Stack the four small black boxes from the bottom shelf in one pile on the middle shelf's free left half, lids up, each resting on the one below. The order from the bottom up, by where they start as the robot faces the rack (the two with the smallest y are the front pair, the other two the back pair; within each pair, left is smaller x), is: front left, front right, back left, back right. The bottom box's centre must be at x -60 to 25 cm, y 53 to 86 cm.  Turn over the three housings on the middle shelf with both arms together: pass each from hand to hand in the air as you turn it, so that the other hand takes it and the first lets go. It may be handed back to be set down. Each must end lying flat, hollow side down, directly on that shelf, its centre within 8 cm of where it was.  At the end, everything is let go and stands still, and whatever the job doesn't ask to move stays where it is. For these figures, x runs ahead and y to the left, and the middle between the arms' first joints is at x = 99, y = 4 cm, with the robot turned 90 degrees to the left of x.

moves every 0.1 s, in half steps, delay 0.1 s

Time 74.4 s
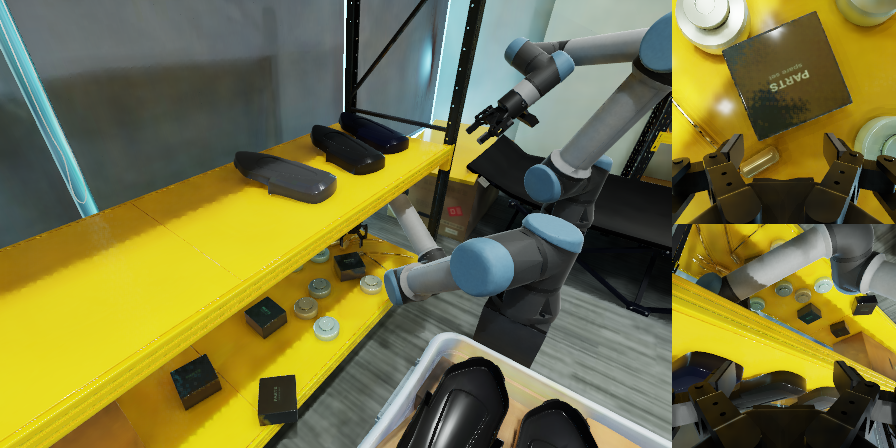C534 R605593509429571496506500400085 L516730549499598478400501507070

L502506496
L501504497
hold
hold
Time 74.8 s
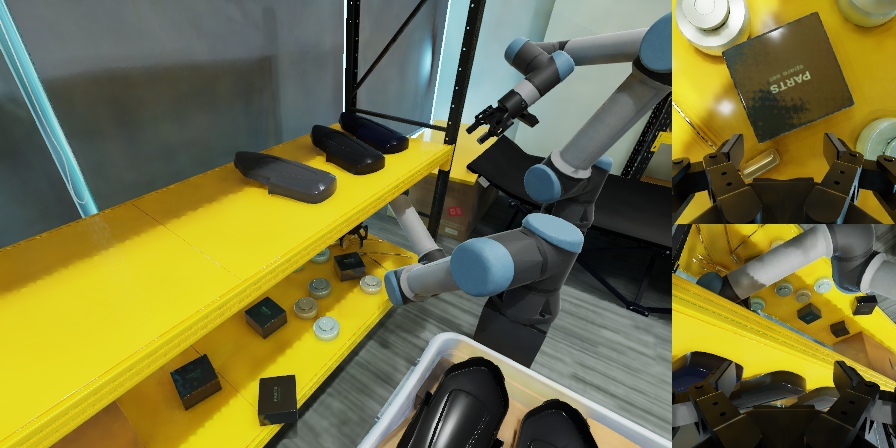C534 R605593509429571496506500400085 L516730549499597478400501507070

hold
L503526498498510501500
L508550497499520503500
L508566494500528500500
L507562493500528500500
L498538475497522499500
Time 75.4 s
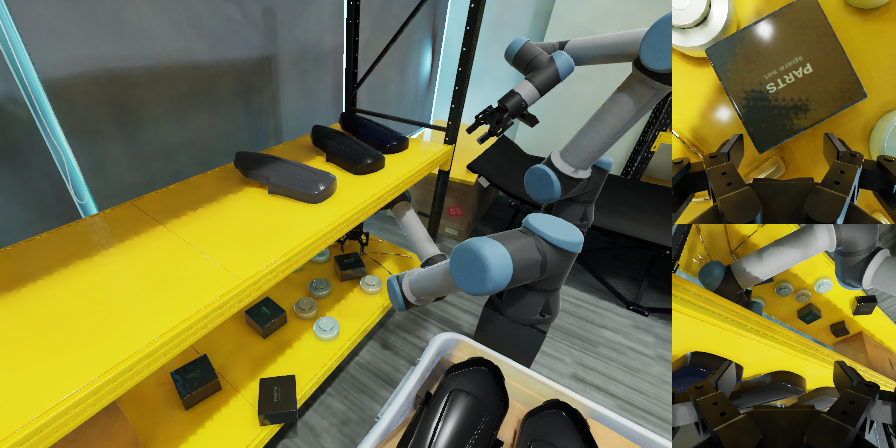C534 R605593509429571496506500400085 L518740548496597478402500521070

L490518456494514502500
L481502431487514502500
L477502415479518502500
L479502403474514501500
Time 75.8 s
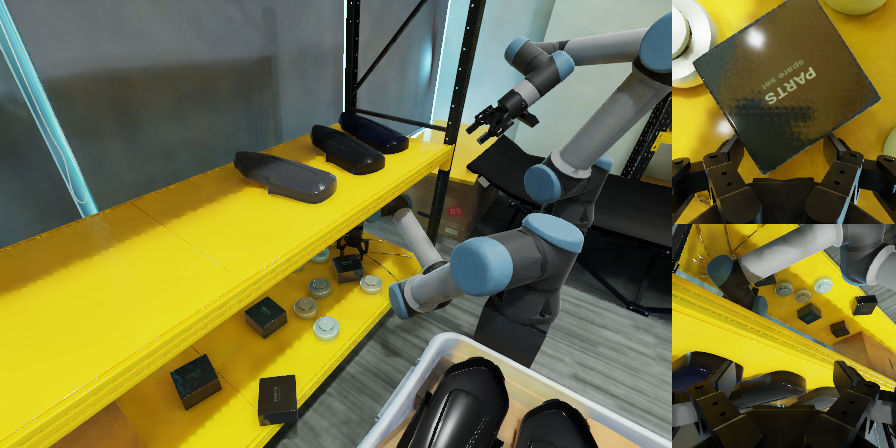C534 R605593509429571496506500400085 L515742538492596472405501532070

L484502400474506501500
L489502401471488500500
L493500399470478498500
L492500405468464499500
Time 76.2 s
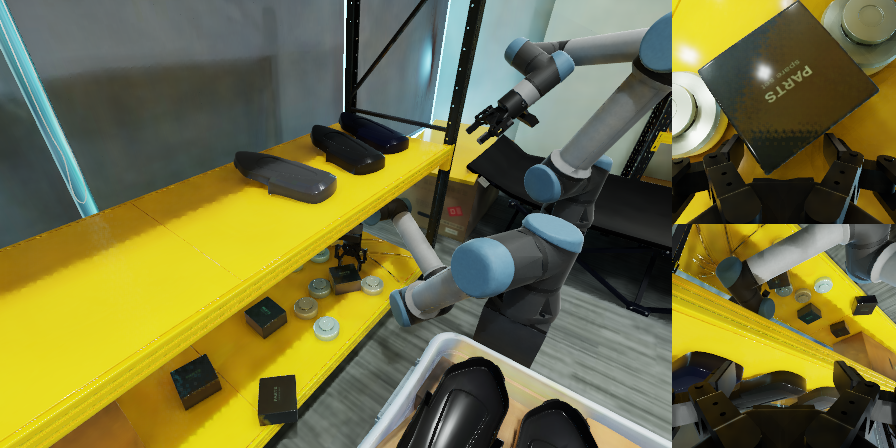C534 R605593509429571496506500400085 L514743522492590457405506531070

L491498410469462501500
L491498417467458505500
L492494419468460507500
L498492417467460508500
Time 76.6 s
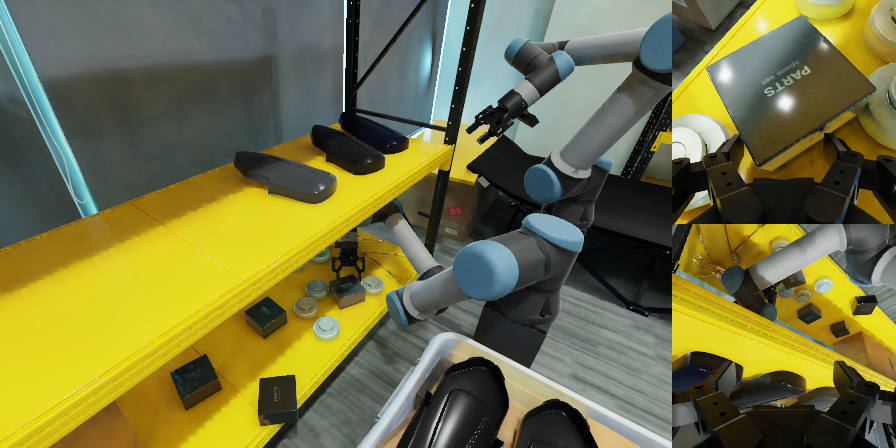C534 R605593509429571496506500400085 L513744504505578437400508503070

L503492414467462508500
L517492414468468507500
L524492414470474506500
L540494416474482501500
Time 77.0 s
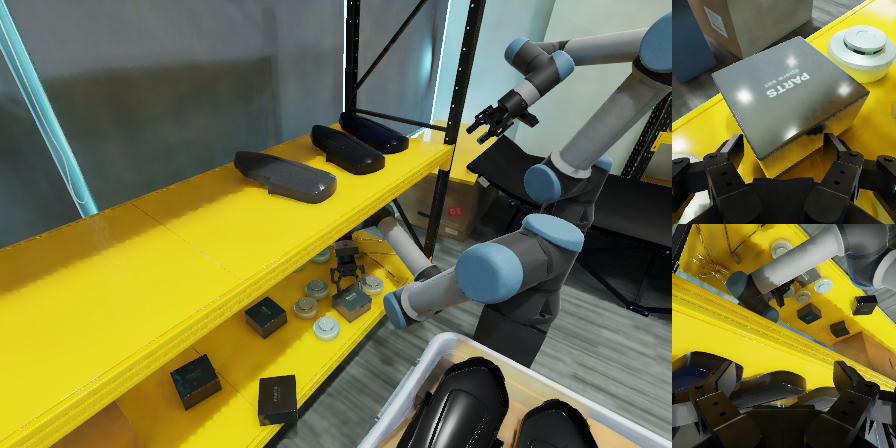C534 R605593509429571496506500400085 L516743489515564425402502482070

L545496417474488498500
L541482439482494498500
L530470458486496500500
L514450486493498500500
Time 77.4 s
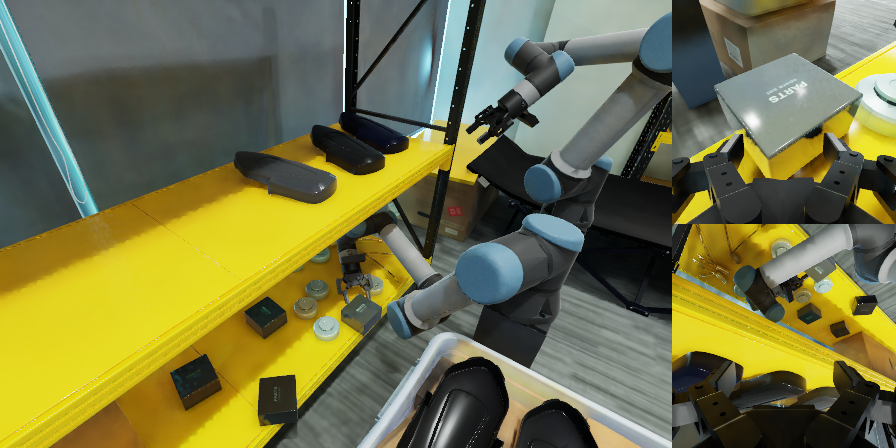C534 R605593509429571496506500400085 L523740477520554418403500477070

L506440498
L501456504
L499478506
L501494504
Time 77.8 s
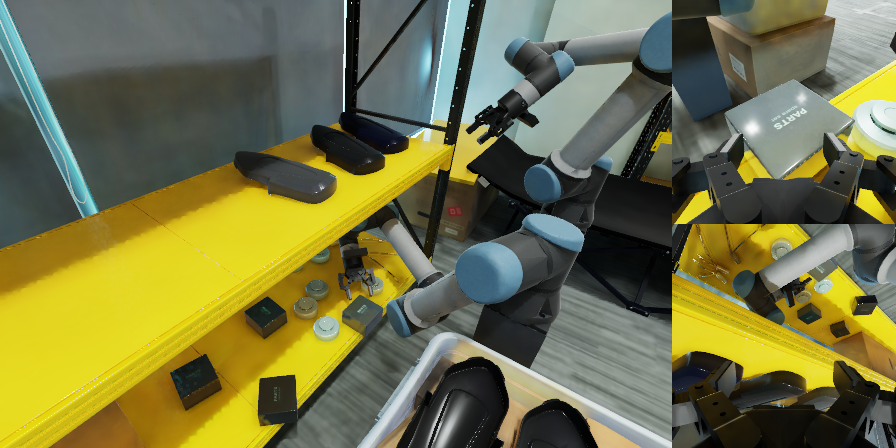C534 R605593509429571496506500400085 L524733476520552417403500476070

L501494504
L501494504
L499496503
L499496503
L499496503
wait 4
L479484497499498488515
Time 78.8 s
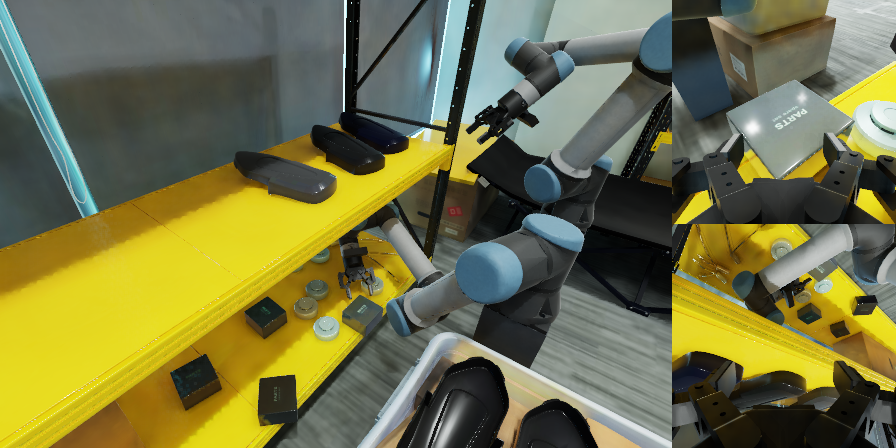C534 R605593509429571496506500400085 L524733477520553417403500476070

L458468494496496476515
L421452483493492461513
L400448476492488455500
L381448466494486451500
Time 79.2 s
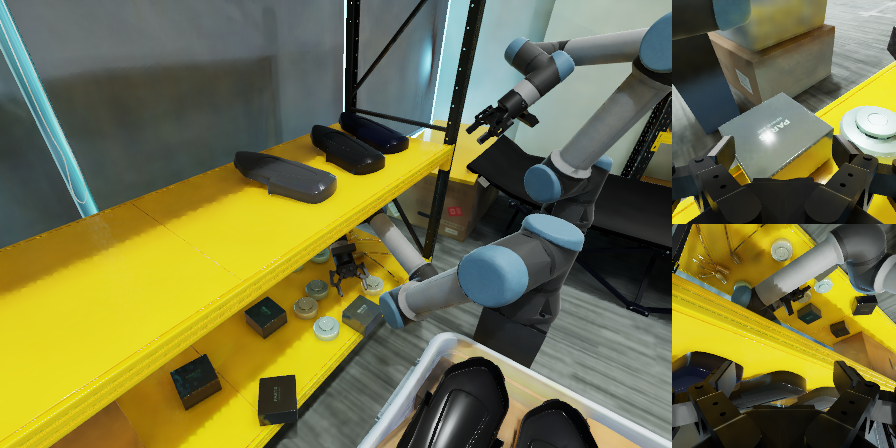C534 R605593509429571496506500400085 L512726474533544417406518472084

L379450463497486452500
L382454456501488454500
L385454454503488457500
L401460453506492465500
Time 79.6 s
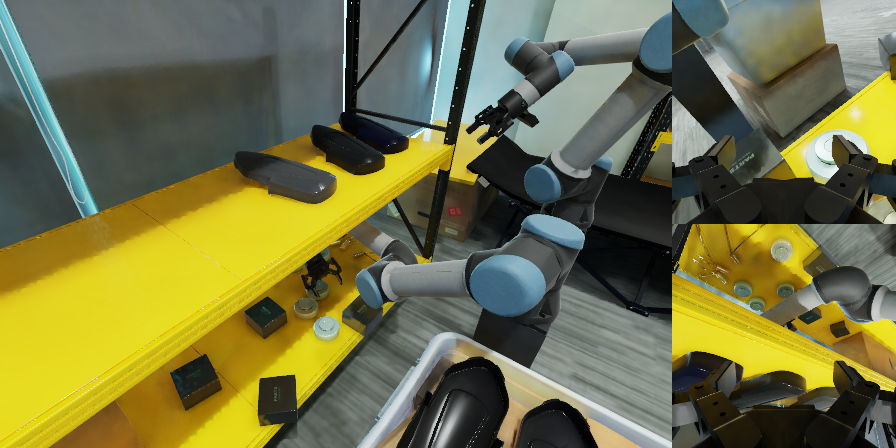C534 R605593509429571496506500400085 L494718469549532419416541465084

L413462452507494471500
L459492450499496477500
L499516448491498475500
L543540442479500473500
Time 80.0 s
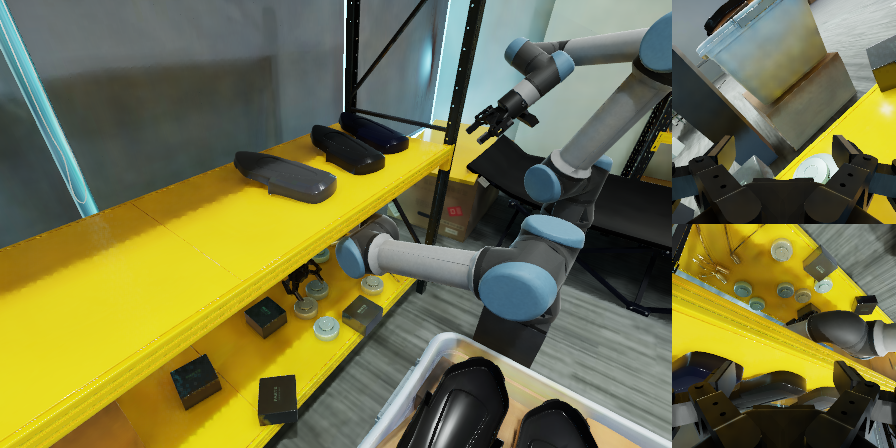C534 R605593509429571496506500400085 L482714459558521421427557462084

L559542437476500471500
L557538441476498475500
L547530452482498481500
L526518471491500489500
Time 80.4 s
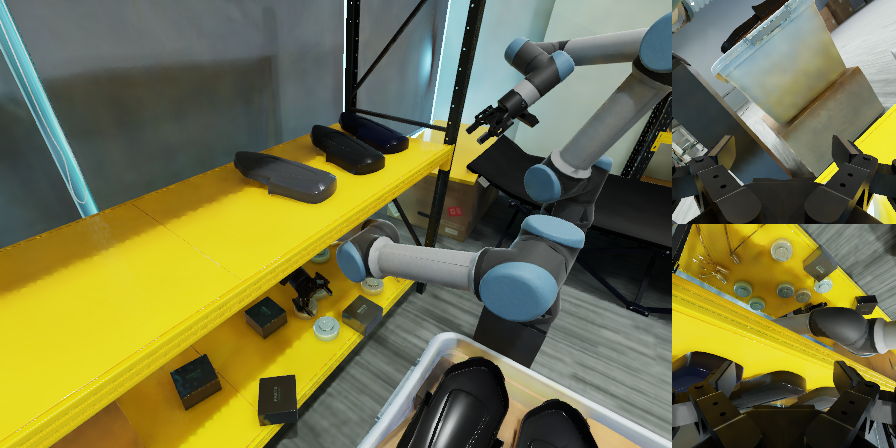C534 R605593509429571496506500400085 L491719451560504420435562455084

L515510483496500493500
L499504496
L501504497
L501506494
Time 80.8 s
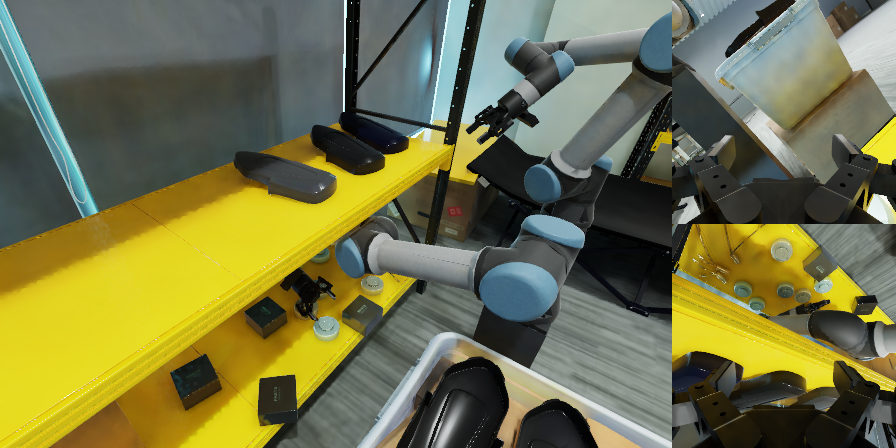C534 R605593509429571496506500400085 L493720449560500420437562453084

L503508493
L501506494
L501504497
hold
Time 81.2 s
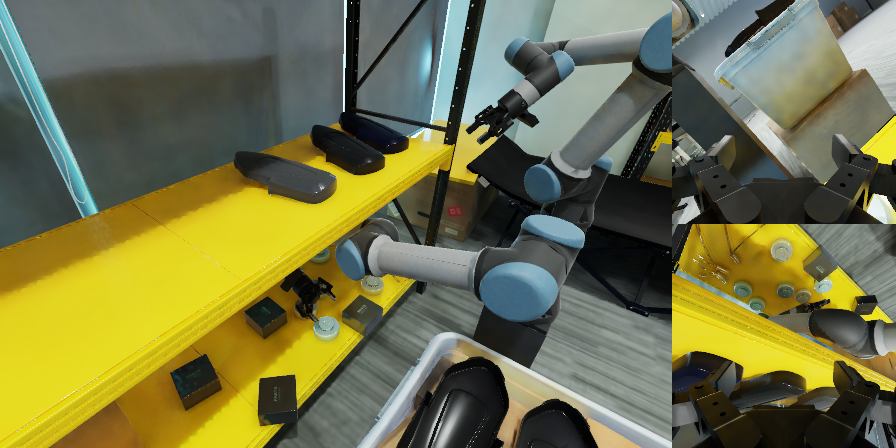C534 R605593509429571496506500400085 L493721449560500420438563453084

L502502484505486497500
L502502470509472496500
L498500453519450492500
L493498450525440491500
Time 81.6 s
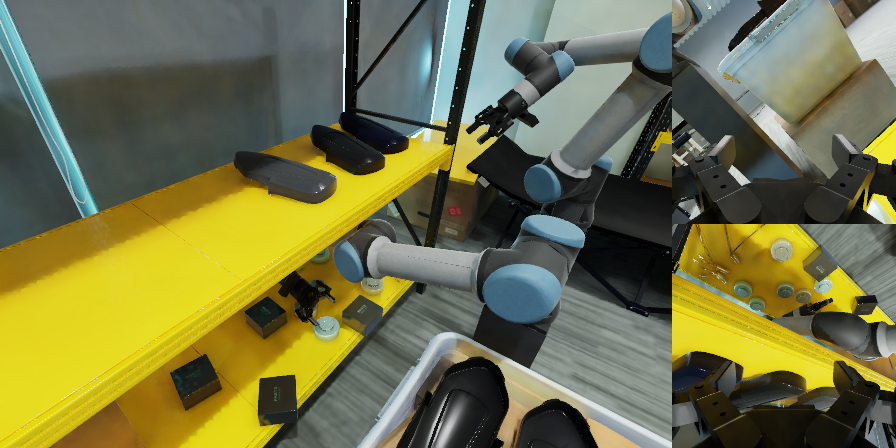C534 R605593509429571496506500400085 L494722445568501427445566449084

L486502447534434489500
L483508446538436492500
L476518446545438496500
L468522449549438501500
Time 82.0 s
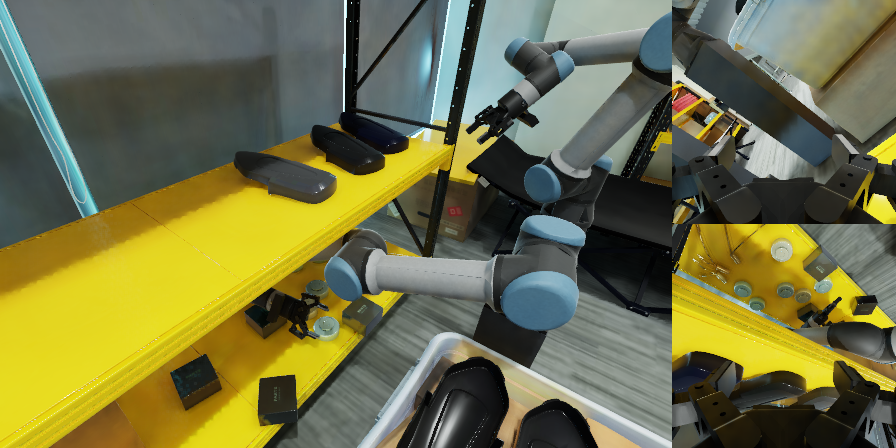C534 R605593509429571496506500400085 L491724434593508465473581448084

L452526453557440510500
L440526456560442518500
L419524458564448532500
L405520458564452539500
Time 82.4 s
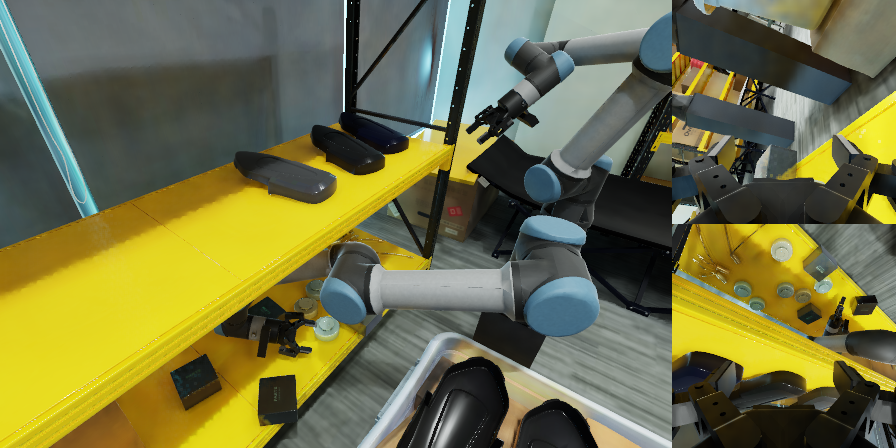C534 R605593509429571496506500400085 L482730425597522506480594473084

L386514456562456550500
L375512453560458554500
L371512440552460559500
L366510426545460564500
